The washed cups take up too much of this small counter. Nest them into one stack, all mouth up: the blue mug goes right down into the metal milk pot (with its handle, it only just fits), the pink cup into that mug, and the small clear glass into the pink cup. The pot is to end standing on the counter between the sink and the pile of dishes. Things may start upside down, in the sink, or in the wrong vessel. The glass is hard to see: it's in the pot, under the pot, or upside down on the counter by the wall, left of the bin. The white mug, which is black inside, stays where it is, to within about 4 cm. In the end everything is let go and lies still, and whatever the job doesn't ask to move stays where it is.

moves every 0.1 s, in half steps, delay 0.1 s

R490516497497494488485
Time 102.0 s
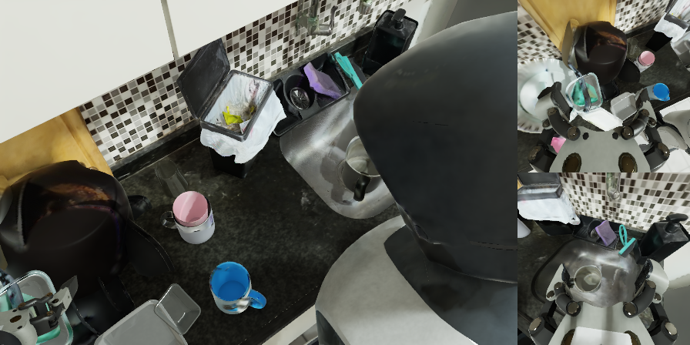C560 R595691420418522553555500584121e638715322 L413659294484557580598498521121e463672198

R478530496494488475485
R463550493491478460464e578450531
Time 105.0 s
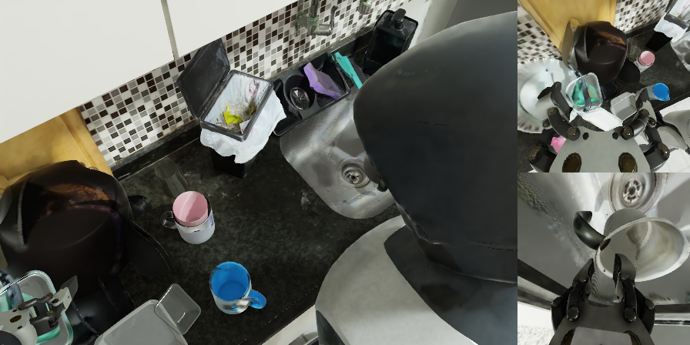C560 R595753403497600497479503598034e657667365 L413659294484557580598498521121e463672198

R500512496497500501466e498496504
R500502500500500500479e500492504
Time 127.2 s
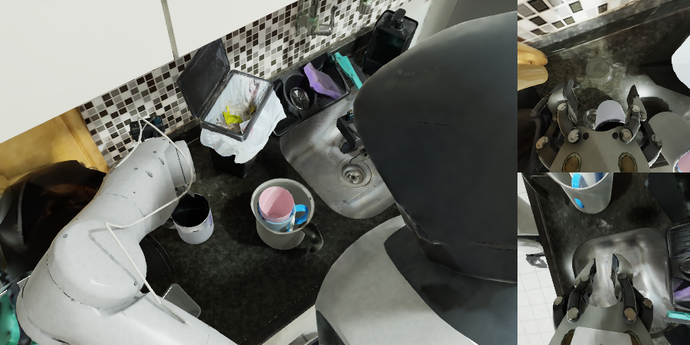C560 R550709380443579476459499591027e656650369 L445720375485586550594497533090e451616282

L495498502
L495498502
L495498502
hold
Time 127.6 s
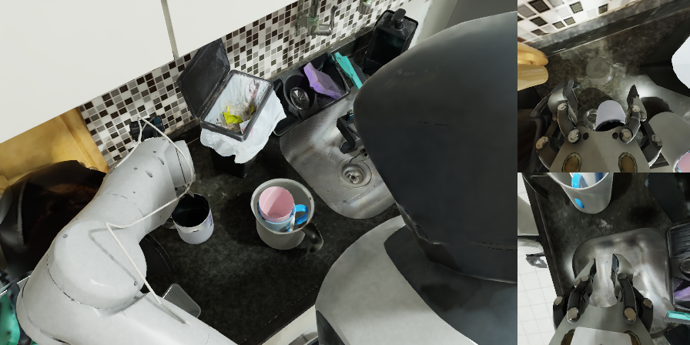C560 R550709380443579476459499591027e656650369 L445719375485585550594497533090e451616282

hold
hold
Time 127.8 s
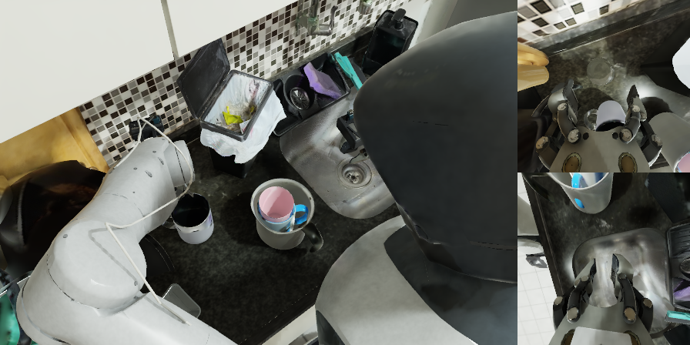C560 R550709380443579476459499591027e656650369 L444720376484585550594498533090e451617282

hold
L495520511
L490538520
L492556525
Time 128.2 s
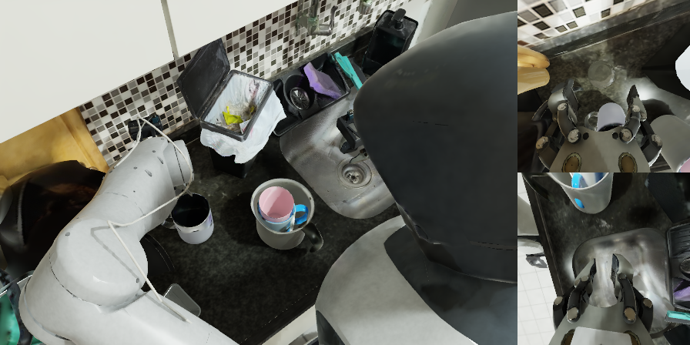C560 R550709380443579476459499591027e656650369 L443723377484585550594498533090e452619284

L493560528
L494556526
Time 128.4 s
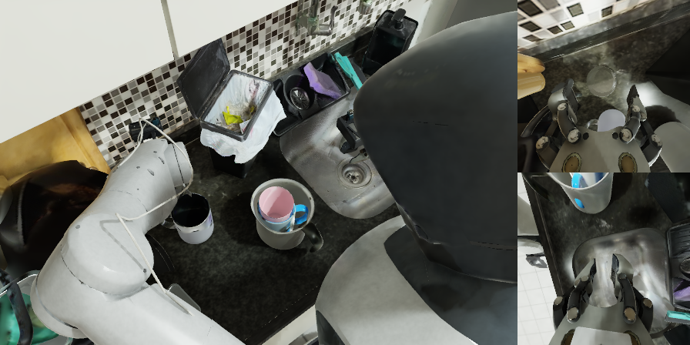C560 R550709380443579476459499591027e656650369 L442728380484585550594498533090e452623288

L495548524
L499528515498500499460
